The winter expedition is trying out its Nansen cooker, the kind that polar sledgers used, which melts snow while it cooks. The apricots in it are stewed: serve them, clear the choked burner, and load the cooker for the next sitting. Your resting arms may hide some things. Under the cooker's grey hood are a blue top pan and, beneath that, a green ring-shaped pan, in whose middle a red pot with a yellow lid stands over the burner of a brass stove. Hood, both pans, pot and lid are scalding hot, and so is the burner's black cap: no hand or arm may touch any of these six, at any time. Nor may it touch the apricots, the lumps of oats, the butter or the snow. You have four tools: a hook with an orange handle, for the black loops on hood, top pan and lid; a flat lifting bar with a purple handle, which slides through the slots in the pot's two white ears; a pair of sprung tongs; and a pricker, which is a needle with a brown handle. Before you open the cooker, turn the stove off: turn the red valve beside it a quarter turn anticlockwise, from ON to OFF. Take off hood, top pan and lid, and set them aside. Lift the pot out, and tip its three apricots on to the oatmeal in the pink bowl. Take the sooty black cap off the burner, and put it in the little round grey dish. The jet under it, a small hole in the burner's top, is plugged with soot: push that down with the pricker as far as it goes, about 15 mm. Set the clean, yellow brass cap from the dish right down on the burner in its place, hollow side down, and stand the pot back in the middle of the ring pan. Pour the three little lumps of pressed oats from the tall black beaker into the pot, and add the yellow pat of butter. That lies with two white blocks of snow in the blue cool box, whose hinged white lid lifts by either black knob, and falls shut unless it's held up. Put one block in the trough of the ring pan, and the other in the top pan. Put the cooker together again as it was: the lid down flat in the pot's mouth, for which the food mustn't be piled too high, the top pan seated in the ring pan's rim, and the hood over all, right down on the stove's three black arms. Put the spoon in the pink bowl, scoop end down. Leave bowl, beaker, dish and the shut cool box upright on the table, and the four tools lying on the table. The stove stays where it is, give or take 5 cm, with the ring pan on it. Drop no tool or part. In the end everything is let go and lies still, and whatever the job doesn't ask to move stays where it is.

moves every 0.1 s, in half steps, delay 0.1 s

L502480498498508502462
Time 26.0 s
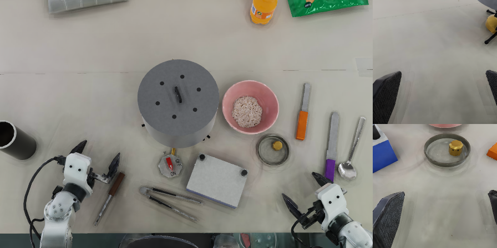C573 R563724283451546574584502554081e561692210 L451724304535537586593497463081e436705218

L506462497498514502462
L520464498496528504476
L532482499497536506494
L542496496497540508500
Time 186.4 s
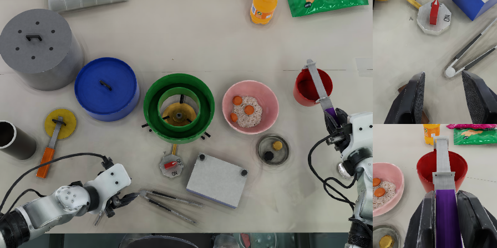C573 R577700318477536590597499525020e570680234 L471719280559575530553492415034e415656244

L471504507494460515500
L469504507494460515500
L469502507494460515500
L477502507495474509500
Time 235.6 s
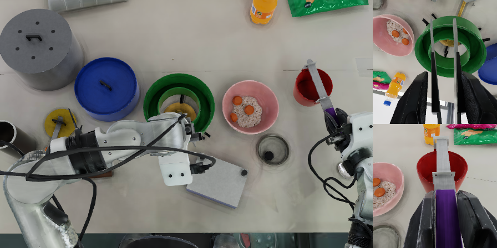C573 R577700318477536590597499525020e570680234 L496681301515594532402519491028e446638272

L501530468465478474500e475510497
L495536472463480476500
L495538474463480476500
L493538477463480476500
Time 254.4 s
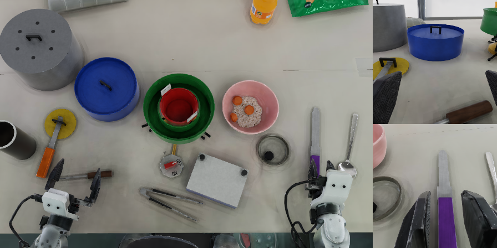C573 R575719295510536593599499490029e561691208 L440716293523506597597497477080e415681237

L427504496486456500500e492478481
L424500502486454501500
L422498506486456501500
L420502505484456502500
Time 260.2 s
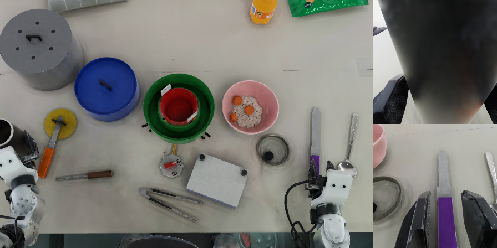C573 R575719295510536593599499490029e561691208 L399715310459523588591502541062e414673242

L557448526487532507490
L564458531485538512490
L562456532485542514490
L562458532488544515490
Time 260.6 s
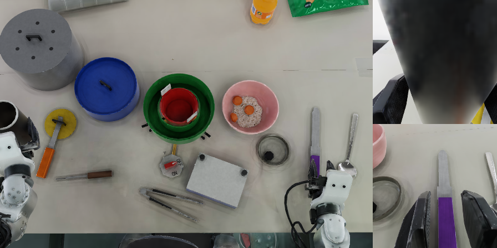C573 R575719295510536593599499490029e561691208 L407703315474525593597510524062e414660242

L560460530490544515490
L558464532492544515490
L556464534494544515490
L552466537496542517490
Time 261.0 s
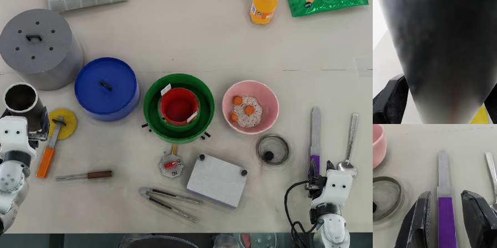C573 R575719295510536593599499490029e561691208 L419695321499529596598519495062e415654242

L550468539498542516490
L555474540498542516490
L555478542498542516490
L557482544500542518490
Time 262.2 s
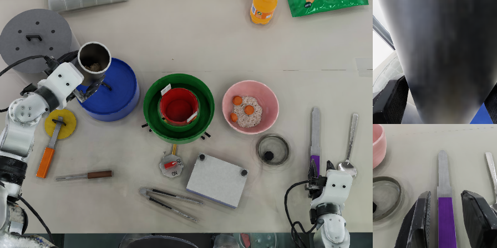C573 R575719295510536593599499490029e561691208 L453688341558535574563538432062e422669261

L565496525505526510490
L577492526507528509490
L573494522512524515490
L566496519514520519490
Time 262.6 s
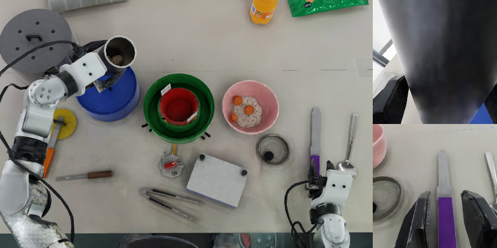C573 R575719295510536593599499490029e561691208 L465689345567537565549544424062e430671270

L552494515514516517490
L531496509520510522490
L515500504527504529490
L512498503532502533490
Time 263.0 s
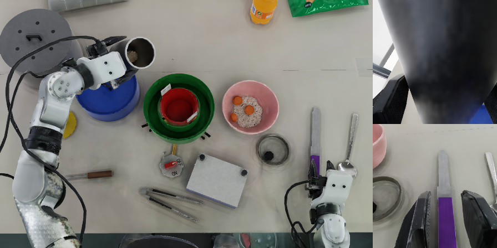C573 R575719295510536593599499490029e561691208 L471690348566541563536557426062e435671273

L518500500532504535490
L518502498532504535490
L518502496532502535490
L520500496532502533490
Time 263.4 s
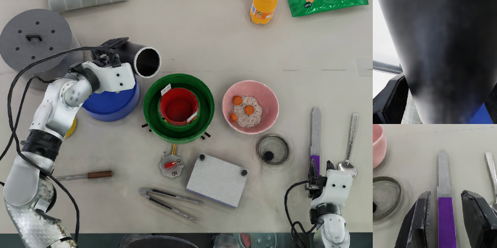C573 R575719295510536593599499490029e561691208 L471692347557542570520576438062e432670271

L520498496532502533490
L522494496532502533490
L521488494534500535490e493502495
L523480493533500531490e496502496
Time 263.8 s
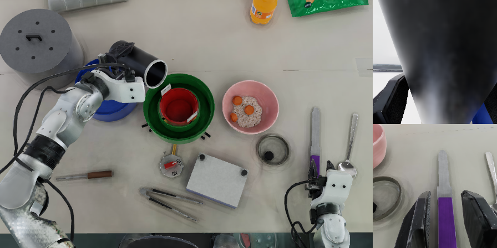C573 R575719295510536593599499490029e561691208 L473694346549542577501587451062e430669270

L522470496533500527490
L518466500528500521490
L518472498526500521490
L518470498528500521490
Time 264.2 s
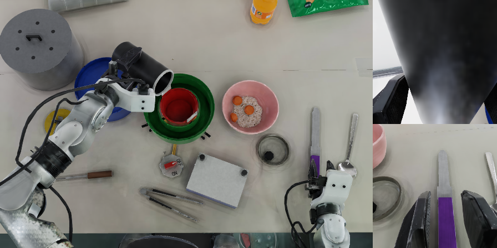C573 R575719295510536593599499490029e561691208 L475694344542539582485592464062e429669269

L514472500522500514490
L510474503515500506490
L508478503508500499490
L508478503508500497490
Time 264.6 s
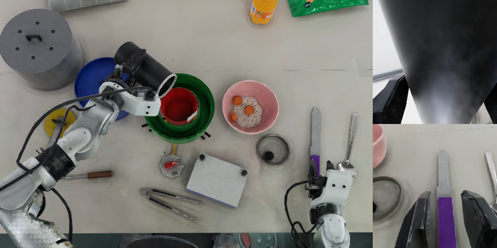C573 R575719295510536593599499490029e561691208 L476693343540536585477593472062e429669269

L509478505506500497490
L509478505506500497490
L506482503
L504488504
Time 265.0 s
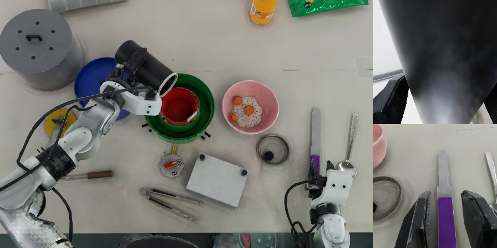C573 R575719295510536593599499490029e561691208 L477691344540534585477594473062e429668269

L504492502
L502494502
hold
hold
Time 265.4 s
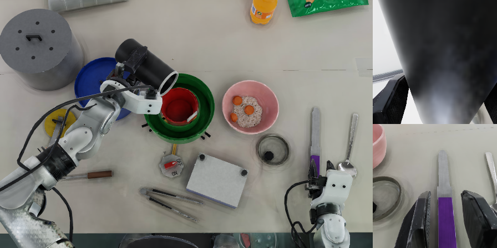C573 R575719295510536593599499490029e561691208 L477690344540533586478594474062e429668269

hold
hold
L504496498507500507490
L506492495512500515490
L507488491518500522490
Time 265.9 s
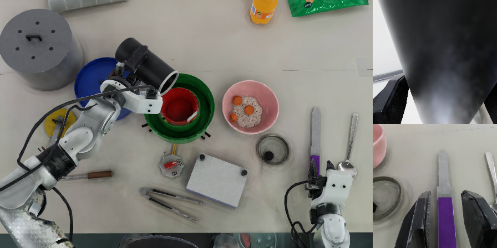C573 R575719295510536593599499490029e561691208 L478689344539532586476594476062e429668270

L509490489519500524490
L507492491519500524490
L505490493519498524490
L507494493516498520490
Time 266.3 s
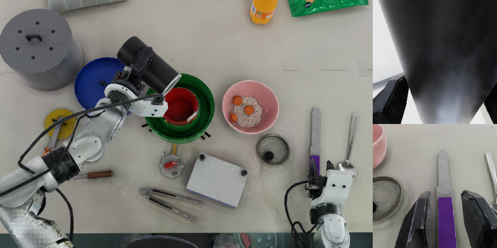C573 R575719295510536593599499490029e561691208 L479687343536526590463592487062e430667270

L505496491514498519490
L505498491512500517490
L505496493512500515490
L505496493512500515490
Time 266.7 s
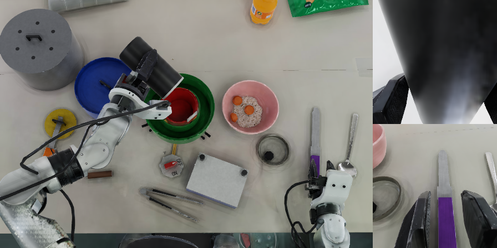C573 R575719295510536593599499490029e561691208 L480685342533522592454588495062e431667271

L505496493512498515490
L505496493512498515490
L507496493512500515490
L505496491512500515490
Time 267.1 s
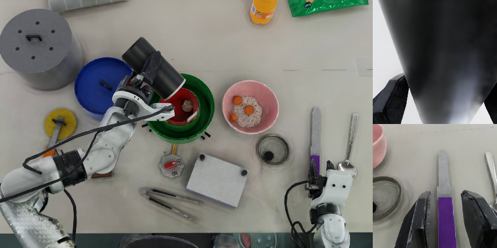C573 R575719295510536593599499490029e561691208 L482684341531518593446584501062e432667272

L505498491512500515490
L507498491512498515490
L509498491512498515490
L507498491512498515490
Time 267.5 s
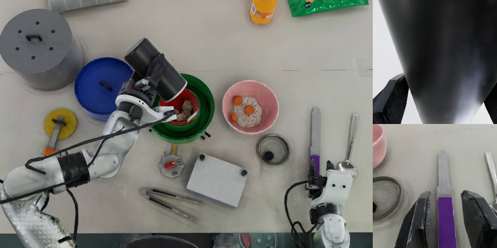C573 R575719295510536593599499490029e561691208 L483683339530514594439579507062e433667272

L505498491512498515490
L507496491512500515490
L507496491512500515490
L507498491512500515490
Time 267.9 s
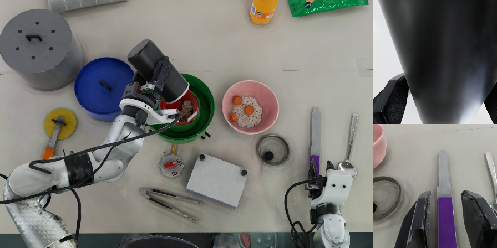C573 R575719295510536593599499490029e561691208 L485682338529510595433573513062e434666273

L507498491512500515490
L503500494507500509490
L500502496
L500504498
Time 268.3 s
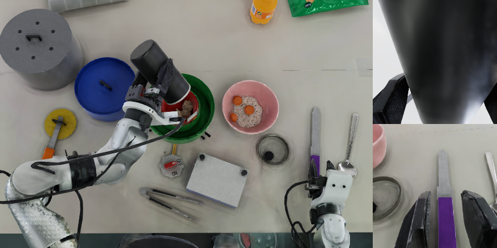C573 R575719295510536593599499490029e561691208 L486681337529506596428567517062e435666274

L498504498
L498504498
L498504498
L498504498
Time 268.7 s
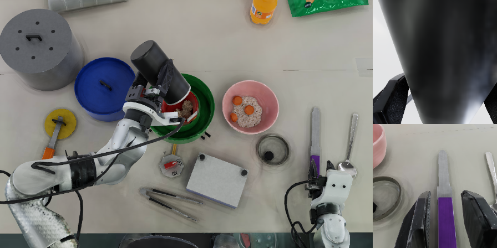C573 R575719295510536593599499490029e561691208 L486681337529506596428567517062e435666274

hold
hold
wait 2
L494506505493498491490
L491508509484500482490
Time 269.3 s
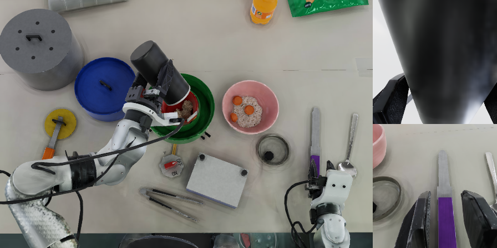C573 R575719295510536593599499490029e561691208 L486681337528506596428567517062e435666274

L483510514475500473490
L482510516470500467490
L484512516468500463490
L484510518470500461490
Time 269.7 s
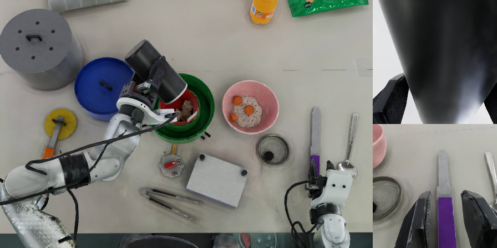C573 R575719295510536593599499490029e561691208 L483683339530515594439579506062e432666272

L482508520470500461490
L484508518470502461490
L486510516470502461490
L489514513470502461490
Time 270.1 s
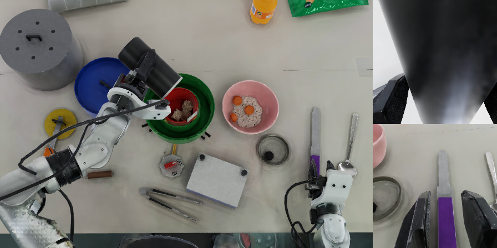C573 R575719295510536593599499490029e561691208 L479686342533526591457590490062e430667270

L491514513469502459490
L489512511469502459490
L489508511469502459490
L489504513469502459490
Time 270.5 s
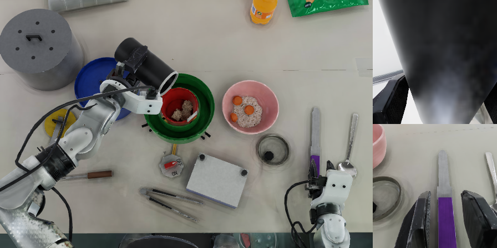C573 R575719295510536593599499490029e561691208 L477689344540534585477593473062e429668269

L489502513469500459490
L491500511469502457490
L493494509469502457490
L497486506471502457490
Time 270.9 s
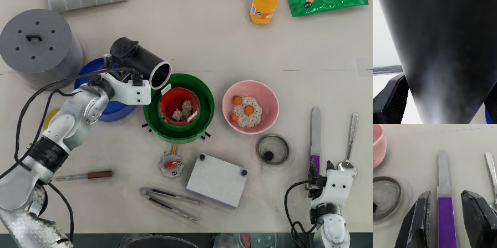C573 R575719295510536593599499490029e561691208 L474691346547541579497589455062e430669270

L498482504471502457490
L498480504471502455490
L500478504471502455490
L502474502471500457490
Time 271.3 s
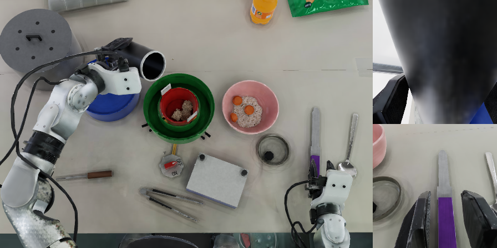C573 R575719295510536593599499490029e561691208 L473691347554544572513580441062e431670271

L504472502471500457490
L508468499473502457490
L498474500475498456490
L488478499477494456490
